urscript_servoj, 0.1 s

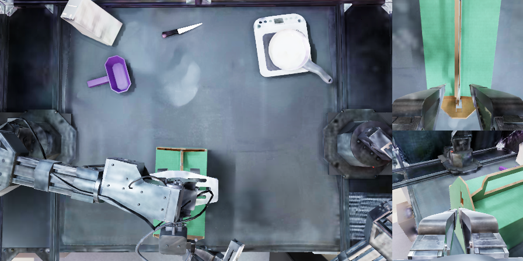R joints 47 25 -2 104 -68 -71, -247 23 183, 42 83 -37, 89 -45 -2, 0. L joints -10 15 -22 -1 96 80, -74 42 235, 0 0 -100, 3 100 0, 30. Camera 2 4 852, 4 1 -100, 0 -100 -1
servoj([0.8260, 0.4386, -0.0356, 1.8222, -1.1874, -1.2407]) # right
rq_move(255) # right
servoj([-0.1662, 0.2700, -0.3817, -0.0121, 1.6765, 1.4040]) # left
rq_move(134) # left

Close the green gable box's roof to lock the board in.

servoj([-0.0880, 0.2550, -0.3793, -0.0131, 1.6838, 1.4824]) # left
rq_move(131) # left
